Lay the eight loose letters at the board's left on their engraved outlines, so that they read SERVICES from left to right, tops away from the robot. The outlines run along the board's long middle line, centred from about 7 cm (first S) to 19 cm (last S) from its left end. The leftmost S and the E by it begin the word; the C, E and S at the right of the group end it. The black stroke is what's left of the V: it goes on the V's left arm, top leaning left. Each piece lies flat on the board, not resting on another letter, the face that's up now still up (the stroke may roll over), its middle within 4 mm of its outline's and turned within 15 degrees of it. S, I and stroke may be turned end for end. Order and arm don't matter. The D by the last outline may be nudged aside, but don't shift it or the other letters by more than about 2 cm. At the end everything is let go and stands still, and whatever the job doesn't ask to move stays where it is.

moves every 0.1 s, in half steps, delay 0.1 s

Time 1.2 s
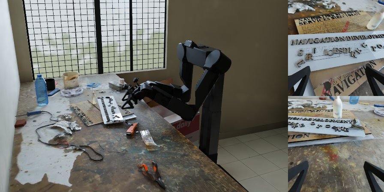C520 R466688746413537468465499594100e572698797 L458679685419559506496484599100e560675647

L468514505478498479500e428420486
L476514491481496482500e446432490
L483510487485496488500e462450492
L492510488488496493500e478470496
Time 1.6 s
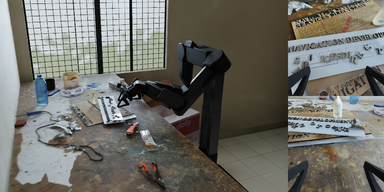C520 R466688746413537468465499594100e572698797 L452679687427568498494496600100e547661644

L498510493495498496500e492488499
L501512496
L500510494
L500510494
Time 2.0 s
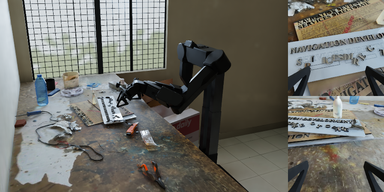C520 R466688746413537468465499594100e572698797 L451680687428569496493499600100e545657644

L500510494
L501506496
L503504499
hold
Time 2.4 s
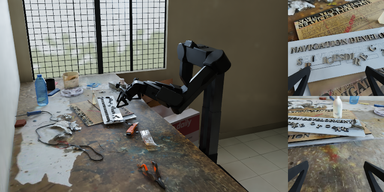C520 R466688746413537468465499594100e572698797 L451680686429570495492499600100e545657644

hold
hold
L501504503500502500460
L501506509503504499460
L503514510503504497460
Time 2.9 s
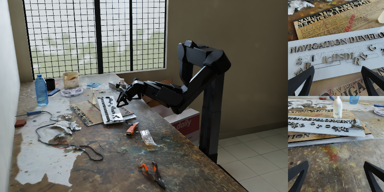C520 R466688746413537468465499594100e572698797 L451681687429570496493499600075e545657644

L502518505501504498460
L504520506501506496460
L507522505502506494475
L504522500501504496494
